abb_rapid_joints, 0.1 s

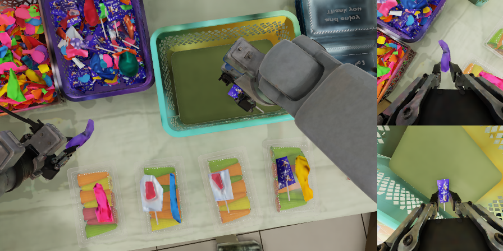R joints 38 82 -129 58 119 -36 -22, 607 -155 18, 7 7 -100, 67 -74 -1, 25. L joints -37 -44 104 -79 -75 25 28, 568 228 64, 21 -33 -92, -83 -56 1, 20. Camera 506 -12 783, 7 -1 -100, -19 -98 0
T_ROB_R: MoveAbsJ [37.5,82.4,-129.3,58.4,118.9,-35.6,-21.7], vmax, fine, tool0;
T_ROB_R: g_MoveTo 25.0;
T_ROB_L: MoveAbsJ [-37.1,-43.9,104.3,-78.9,-75.0,25.2,27.5], vmax, fine, tool0;
T_ROB_L: g_MoveTo 20.5;

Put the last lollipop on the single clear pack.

T_ROB_R: MoveAbsJ [37.4,82.4,-129.3,58.4,118.9,-35.5,-21.6], vmax, fine, tool0;
T_ROB_R: g_MoveTo 0.0;
T_ROB_L: MoveAbsJ [-37.3,-43.5,102.4,-84.9,-80.1,30.0,19.6], vmax, fine, tool0;
T_ROB_L: g_MoveTo 0.0;
